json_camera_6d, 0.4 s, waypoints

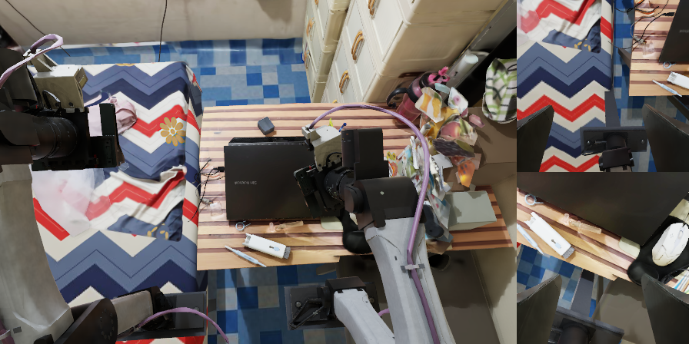R 142 46 657, -24 -9 97, 89 -42 18, 78. L -294 -27 540, -3 -12 99, 100 -5 2, 87. Camera 921, 0 -38 -93
{"right": {"position": [0.142, 0.046, 0.657], "rotation": [-0.394, -0.902, -0.178, 0.888, -0.423, 0.178], "gripper": 0.078}, "left": {"position": [-0.294, -0.027, 0.540], "rotation": [-0.043, -0.991, -0.123, 0.999, -0.046, 0.021], "gripper": 0.087}}

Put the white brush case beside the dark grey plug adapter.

{"right": {"position": [0.107, 0.085, 0.693], "rotation": [-0.548, -0.798, -0.252, 0.757, -0.601, 0.256], "gripper": 0.070}, "left": {"position": [-0.294, -0.027, 0.540], "rotation": [-0.043, -0.991, -0.123, 0.999, -0.046, 0.021], "gripper": 0.087}}
